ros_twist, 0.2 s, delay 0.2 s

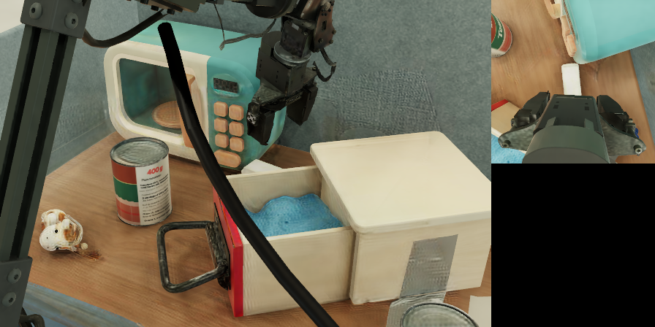R 416 17 101, 11 23 -97, 97 -24 5, 51. Camera -130 -258 418, 74 43 -52, 50 -86 0

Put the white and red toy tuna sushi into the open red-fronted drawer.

twist: {linear: {x: 0.009, y: 0.001, z: -0.033}, angular: {x: 0.07, y: 0.01, z: 0.11}}
gripper: {position: 0.051}
